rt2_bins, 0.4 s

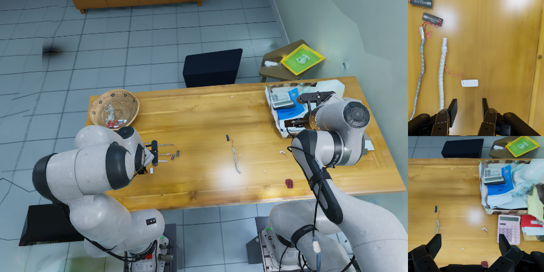R 351 -356 396, 48 1 -88, 1 -100 -1, 89. L 353 328 53, -3 0 -100, -100 -5 3, 43. Camera -130 39 1227, 48 -2 -88, -7 -100 -2

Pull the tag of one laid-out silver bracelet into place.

0 128 128 128 128 128 128 0 125 127 128 127 128 129 132
